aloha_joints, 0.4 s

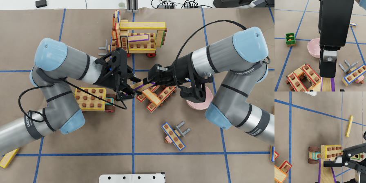R joints 40 -64 103 -41 129 -91, 422 -68 257, 2 70 -71, 0 71 71, 32. L joints -35 -128 -92 -141 -124 -3, 419 -29 224, -1 -71 -70, -100 -3 4, 47. Camera 186 -21 805, 35 -1 -94, -2 -100 0
[-0.610, -2.228, -1.611, -2.463, -2.168, -0.051, 0.54, 0.706, -1.121, 1.798, -0.708, 2.246, -1.591, 0.37]

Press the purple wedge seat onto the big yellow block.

[-0.671, -2.137, -1.666, -2.616, -2.222, -0.084, 0.54, 0.712, -1.117, 1.783, -0.687, 2.266, -1.494, 0.00]
